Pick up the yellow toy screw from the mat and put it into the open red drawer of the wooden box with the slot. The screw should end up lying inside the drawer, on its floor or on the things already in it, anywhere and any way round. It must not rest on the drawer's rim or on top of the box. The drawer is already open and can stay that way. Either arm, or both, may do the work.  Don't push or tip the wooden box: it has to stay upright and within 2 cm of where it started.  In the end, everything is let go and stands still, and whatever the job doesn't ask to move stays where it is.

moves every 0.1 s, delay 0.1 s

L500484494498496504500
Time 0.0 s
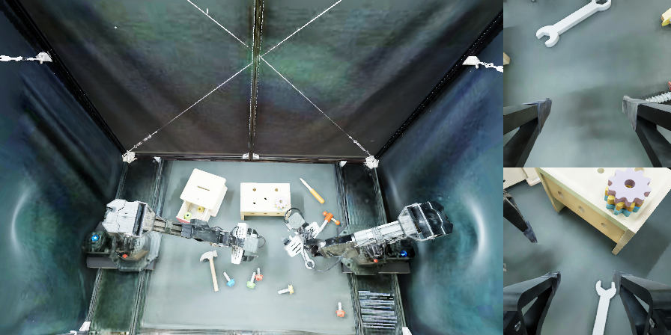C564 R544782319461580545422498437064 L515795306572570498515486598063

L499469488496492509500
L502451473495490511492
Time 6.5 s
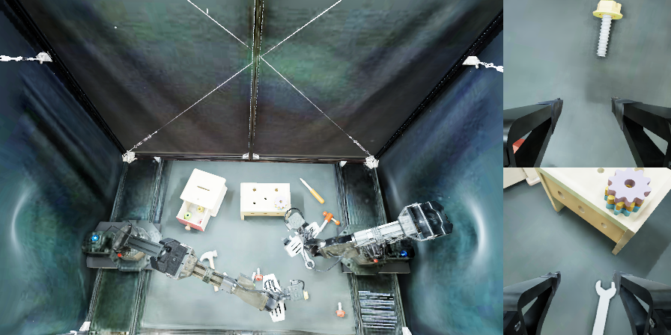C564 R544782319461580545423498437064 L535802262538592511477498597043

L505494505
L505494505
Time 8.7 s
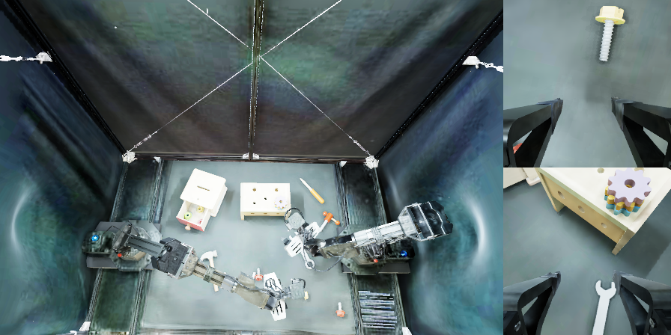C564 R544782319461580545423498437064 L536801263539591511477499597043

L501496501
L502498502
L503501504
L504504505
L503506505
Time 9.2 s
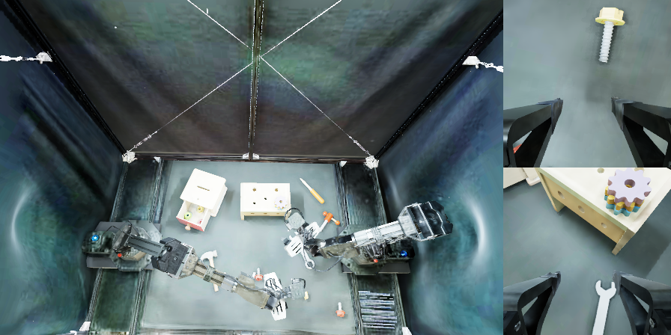C564 R544782319461580545423498437064 L536801264539591511477499597043

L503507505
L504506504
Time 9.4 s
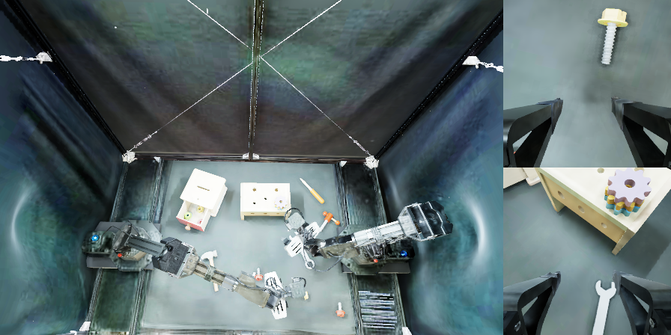C564 R544782319461580545423498437064 L537802264540591511477499597043

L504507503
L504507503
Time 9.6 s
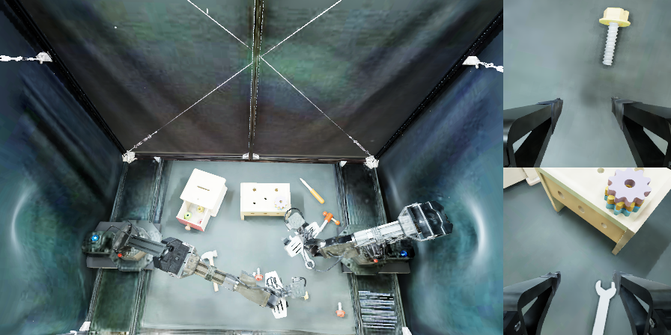C564 R544782319461580545423498437064 L537804265539591511477499597043

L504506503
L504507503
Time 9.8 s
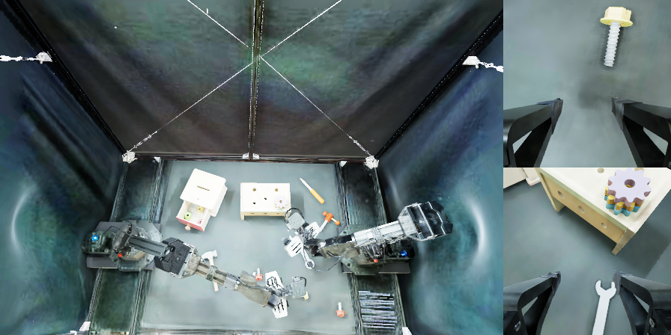C564 R544782319461580545423498437064 L538805265539591511477499597043

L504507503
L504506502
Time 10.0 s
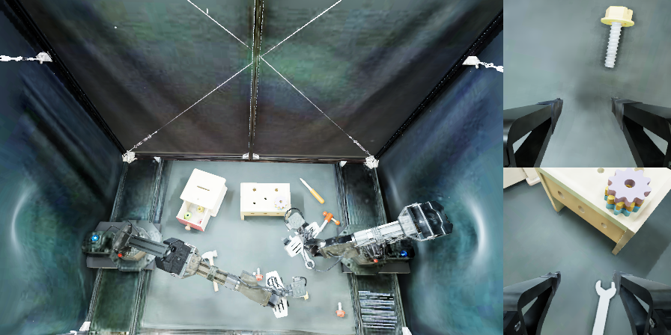C564 R544782319461580545423498437064 L538806265539591511477499597043

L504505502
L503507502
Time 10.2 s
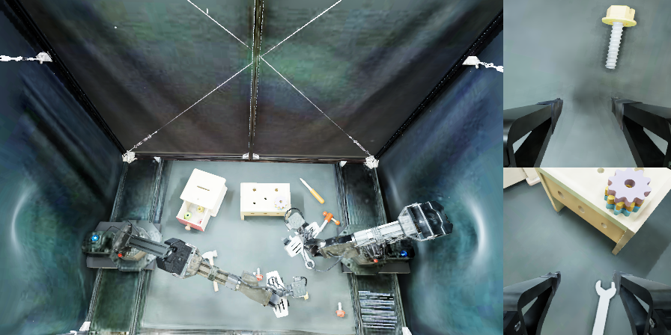C564 R544782319461580545423498437064 L539807265539591511477499597043

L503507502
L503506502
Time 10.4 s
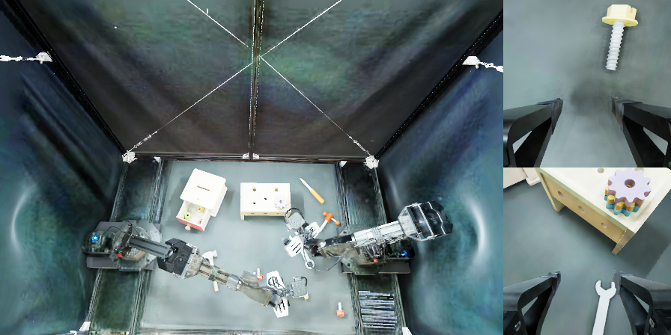C564 R544782319461580545423498437064 L539808265539591511477499597043

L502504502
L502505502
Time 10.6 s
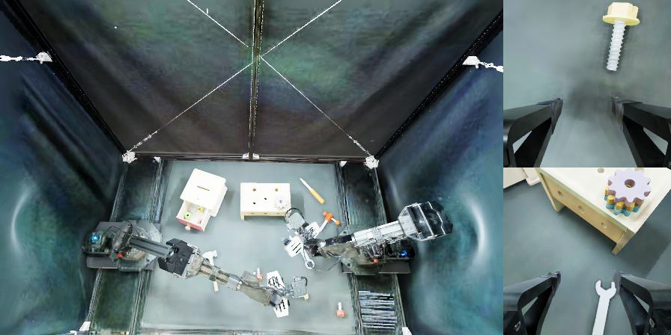C564 R544782319461580545423498437064 L539809265539591511477499597043

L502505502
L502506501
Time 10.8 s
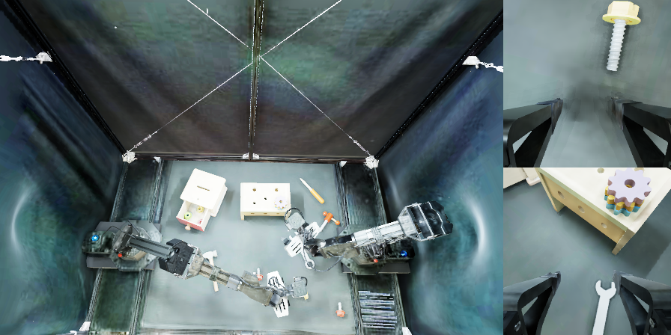C564 R544782319461580545423498437064 L540810265539591510477499597043

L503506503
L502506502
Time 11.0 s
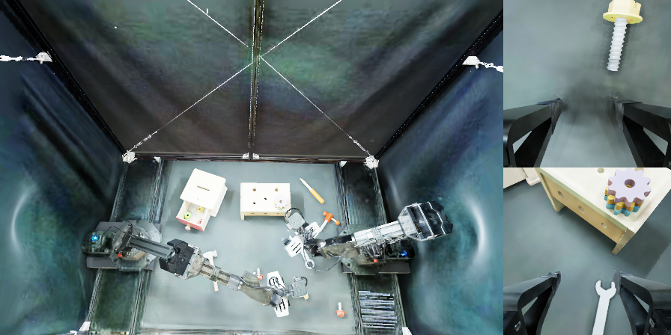C564 R544782319461580545423498437064 L540811265539591510477499597043

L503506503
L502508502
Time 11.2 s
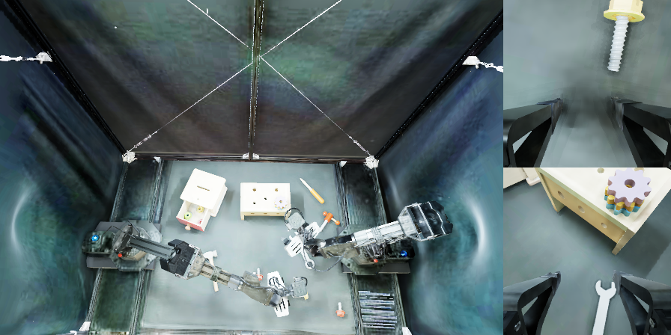C564 R544782319461580545423498437064 L540812265539591510477499597043

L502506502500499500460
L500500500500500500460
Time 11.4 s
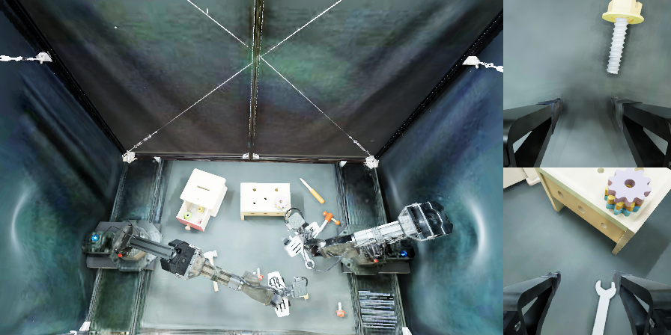C564 R544782319461580545423498437064 L541813265540591510477499597036

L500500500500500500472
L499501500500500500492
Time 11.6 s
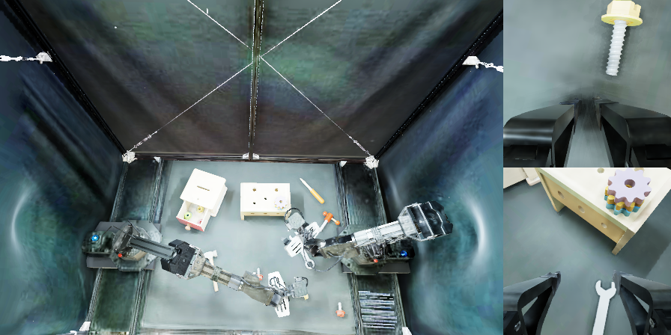C564 R544782319461580545423498437064 L541813265540591510477500597004

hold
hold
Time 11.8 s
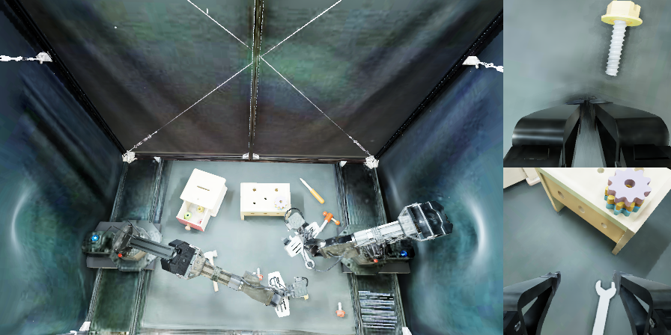C564 R544782319461580545423498437064 L541812265541591510477500597000

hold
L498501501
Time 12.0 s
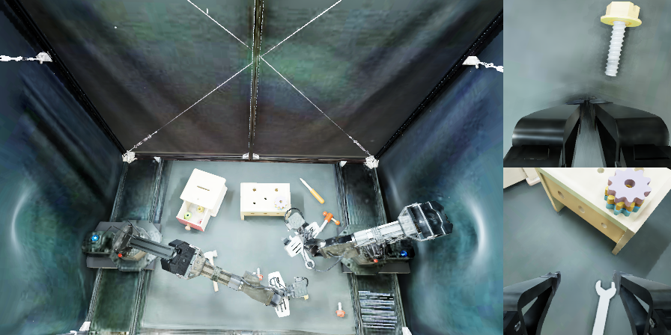C564 R544782319461580545423498437064 L541812265541591510477500597000

L502493499501502496540
L504486498502504492540
L509479495502506488532
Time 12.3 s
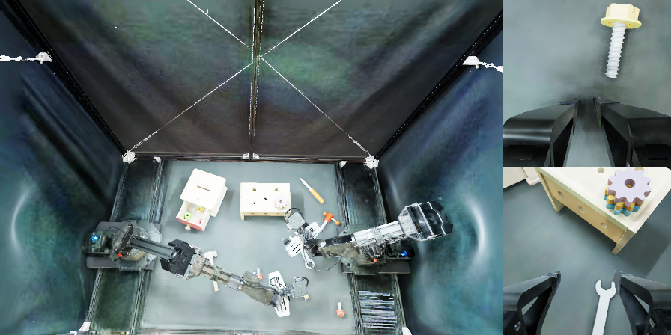C564 R544782319461580545423498437064 L542812266543590510478499598020

L514472491502507486512
L513473488502507487500
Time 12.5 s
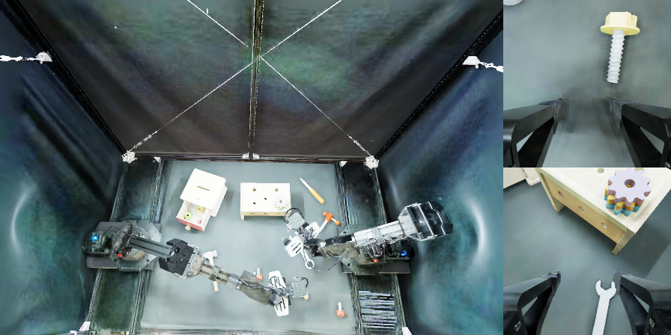C564 R544782319461580545423498437064 L544811266548587510481499598040

L511477489501505490500
L508482489501504492500
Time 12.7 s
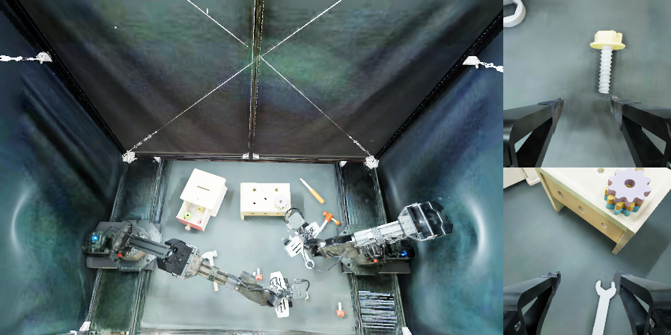C564 R544782319461580545423498437064 L546809265554583509485499599041

L507483491500503493500
L506484491500503494500
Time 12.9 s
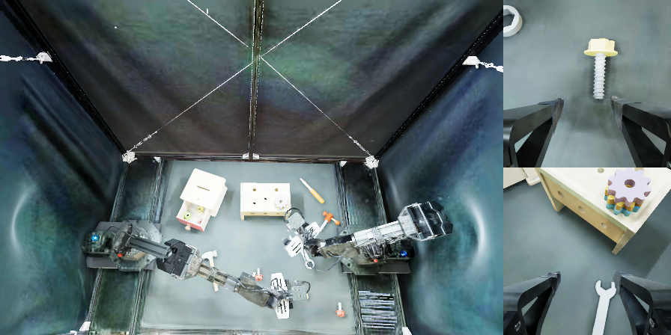C564 R544782319461580545423498437064 L548808264557581509487499599041

L506483491500503494500
L503486492500502496500
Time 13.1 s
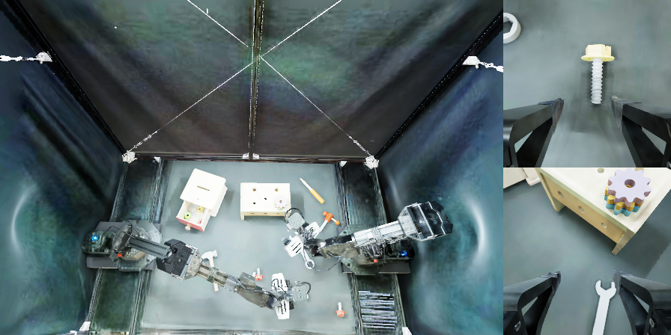C564 R544782319461580545423498437064 L549807264560580509488499599041

L501487494500501497500
L500488494
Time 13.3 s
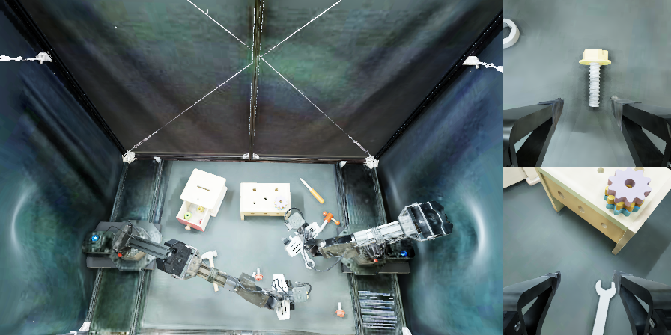C564 R544782319461580545423498437064 L549807263561579508488498599041

L500488495
L500488495
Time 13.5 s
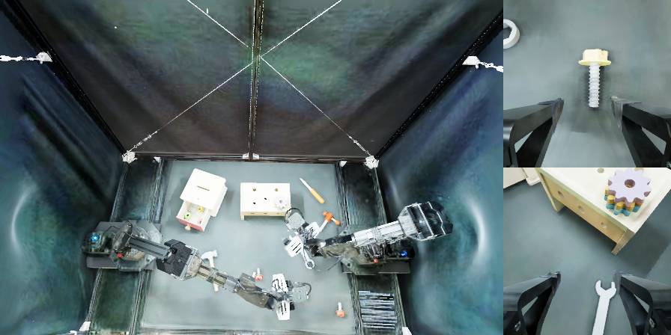C564 R544782319461580545423498437064 L549807263561579509488498599041

L500488494
L500488494
L500488494
L500488494
L500488496
L500488495
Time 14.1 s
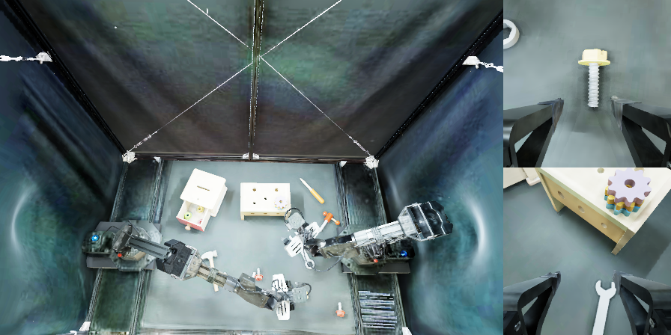C564 R544782319461580545423498437064 L549806263561579508489498599041

L500492497
L499495499
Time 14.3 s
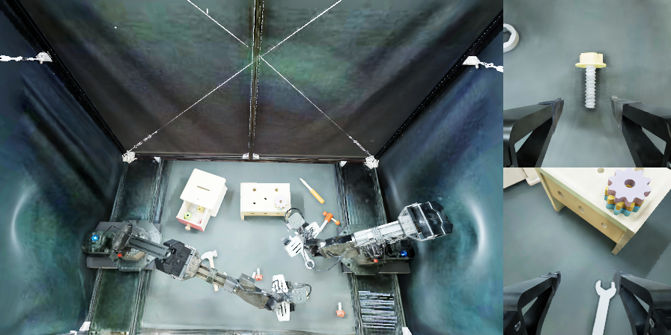C564 R544782319461580545423498437064 L549805262562578508489499599041

L500495500
L500495499
L499496498
L500496500
L500496499
L500496499
L500496499
L500496500
L500496499
L500495499
L499496500
L500496499
L500497499
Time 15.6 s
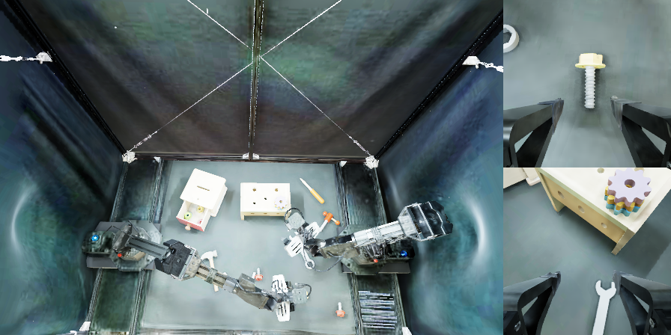C564 R544782319461580545423498437064 L549805262562578508489499599041

L499498499
L499498499
L501500499
L503502499
L504504498
L505507497
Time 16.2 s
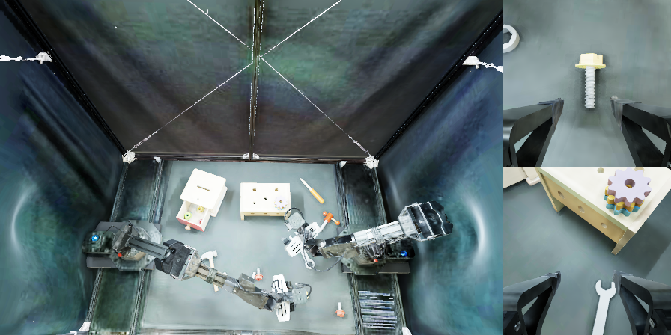C564 R544782319461580545423498437064 L550804262562578508489499599041

L506510499
L505516500
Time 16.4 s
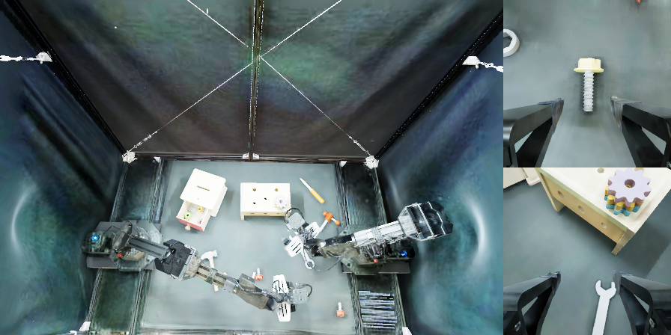C564 R544782319461580545423498437064 L550804262563577508489499599041

L505516500
L505515500
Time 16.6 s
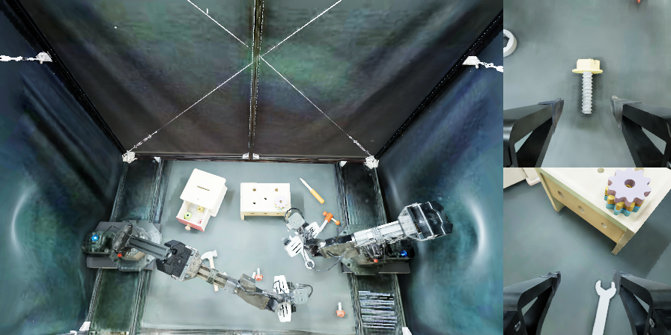C564 R544782319461580545423498437064 L551805261563577508489499599041

L506516502
L505517503
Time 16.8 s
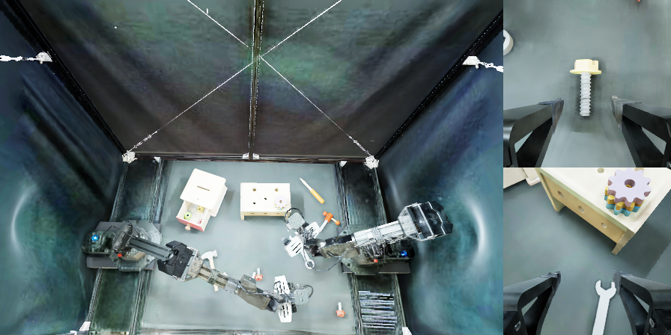C564 R544782319461580545423498437064 L552806261563577507489500599041

L506517504
L506516503
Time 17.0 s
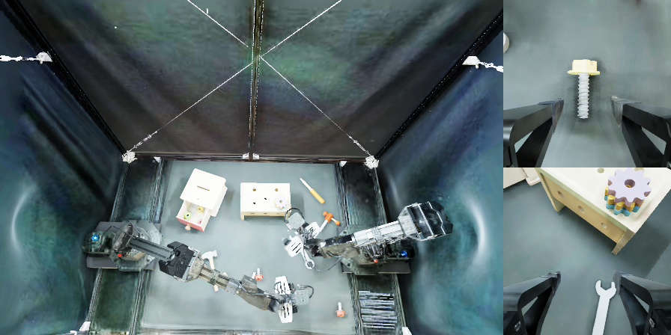C564 R544782319461580545423498437064 L553807260563577507489500599041

L506516503
L506515506
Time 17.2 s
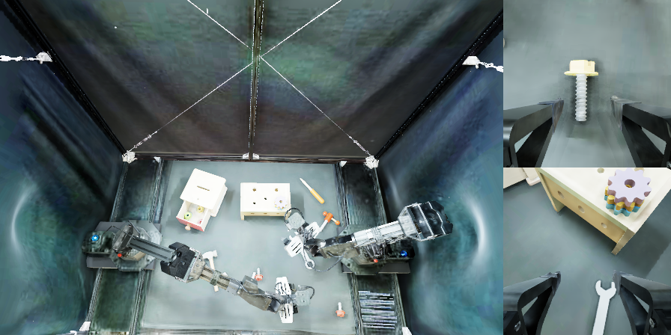C564 R544782319461580545423498437064 L553808260563577507489500599041

L505515507
L504514506
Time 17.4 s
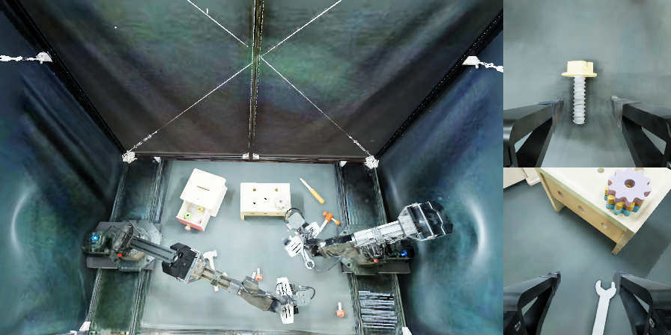C564 R544782319461580545423498437064 L554809260563577507490500599041

L503514506
L503516506
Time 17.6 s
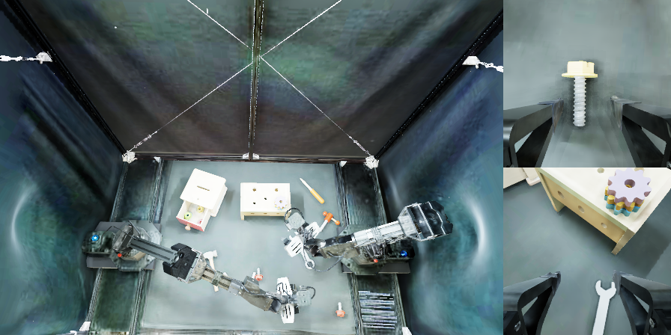C564 R544782319461580545423498437064 L555810260563577507489500599041

L504515507
L504514507
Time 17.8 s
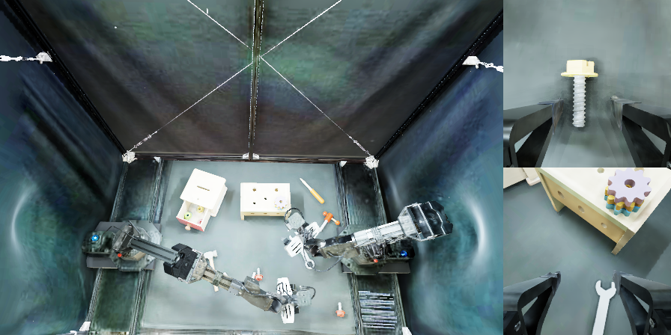C564 R544782319461580545423498437064 L555811260563577507489500599041

L504514506
L504515506
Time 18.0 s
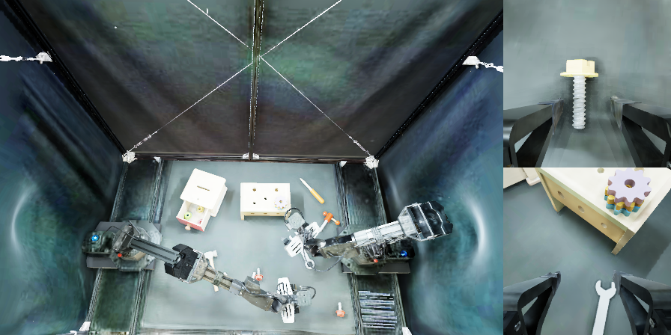C564 R544782319461580545423498437064 L555812260563577507489500599041

L504517507
L503520507
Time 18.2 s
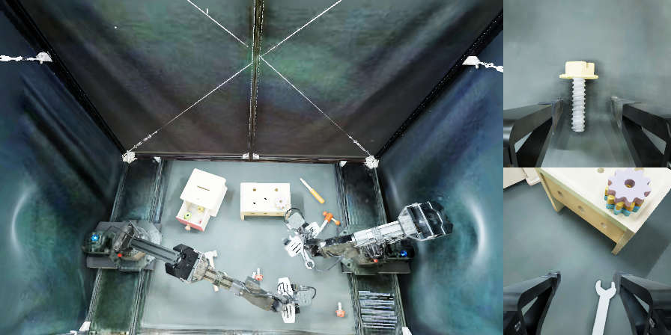C564 R544782319461580545423498437064 L556812260563577507489500599041

L502519507501500502460
L500500500500500500460
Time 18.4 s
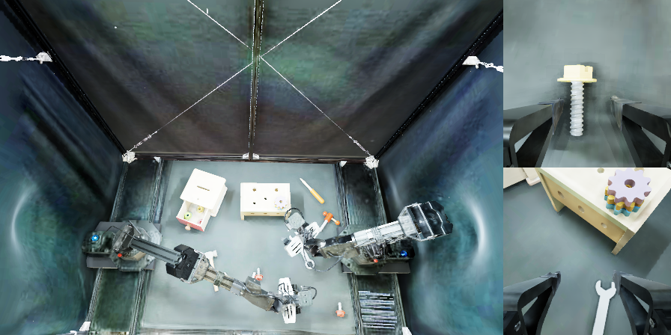C564 R544782319461580545423498437064 L557812259564576506490500599035

L500500500500500500472
L500502501500500500490
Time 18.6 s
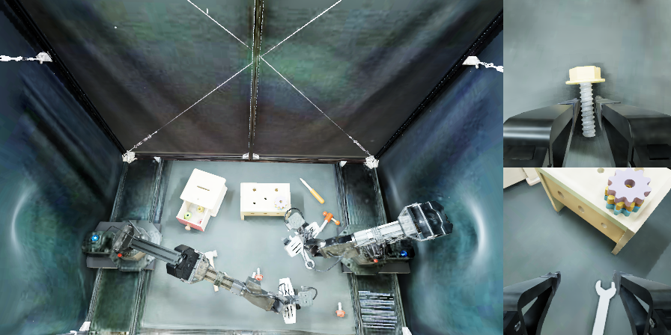C564 R544782319461580545423498437064 L557812259564576506490500599010

L500503502500500501491
L496488505500500500491
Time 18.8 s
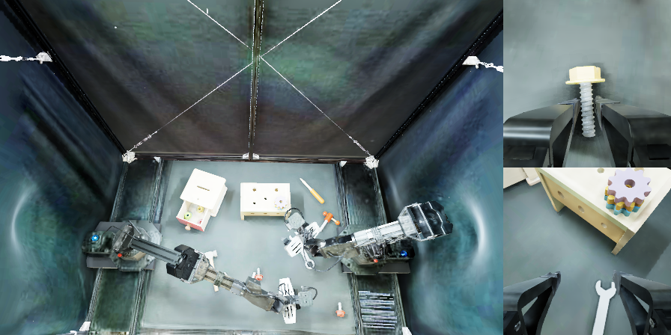C564 R544782319461580545423498437064 L557812259564576506490500599010

L491474508
L481458512501500500491
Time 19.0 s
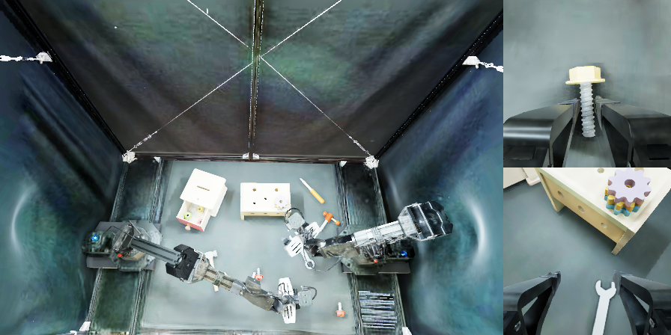C564 R544782319461580545423498437064 L556811260564577506490500599010

L475449517
L467449524
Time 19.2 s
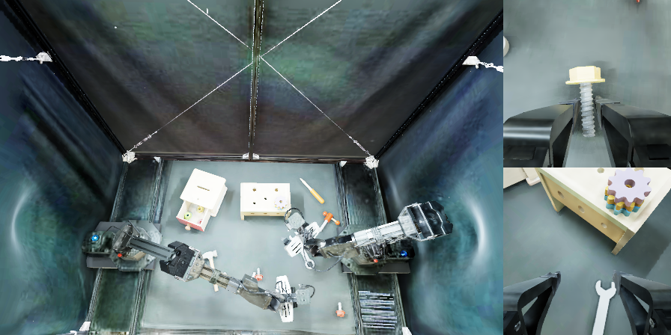C564 R544782319461580545423498437064 L552804261563577507490499600010

L460454528501499499491
L461466529
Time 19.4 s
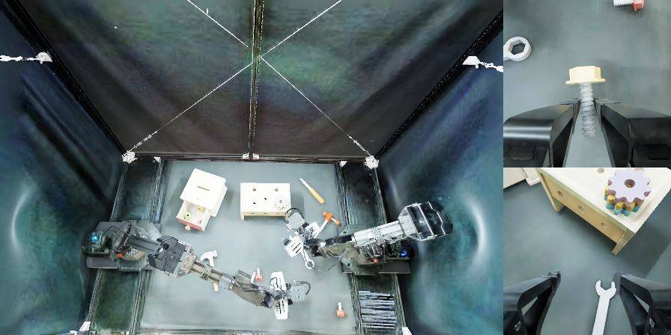C564 R544782319461580545423498437064 L546795264564577507491499600010

L465477529502498500491
L466484528502498501491
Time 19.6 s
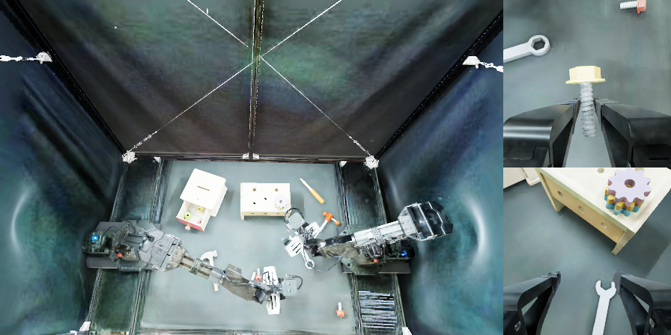C564 R544782319461580545423498437064 L539789268564576507490499600010

L477491521
L477493520502501504491
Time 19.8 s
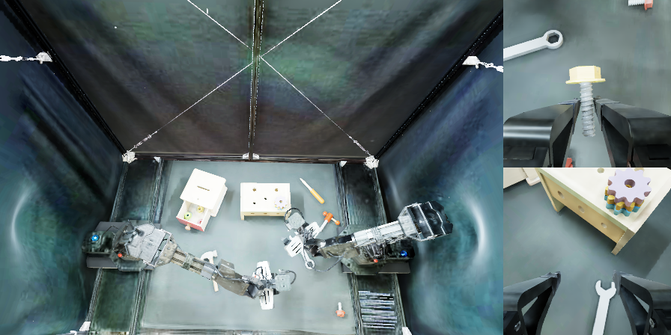C564 R544782319461580545423498437064 L534786272564576509489497599010

L472495523503502507491
L466494527504502508491
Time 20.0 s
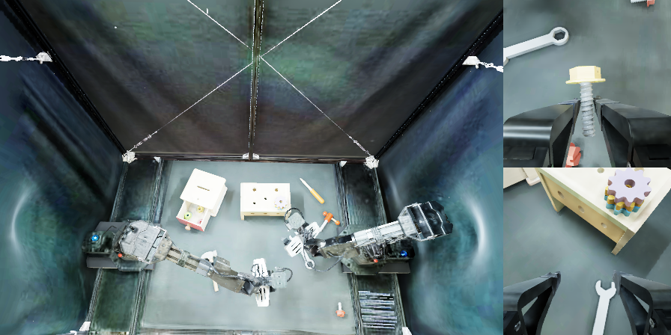C564 R544782319461580545423498437064 L530784275563577509491496600010

L476497521502500506491
L475498521502500507491
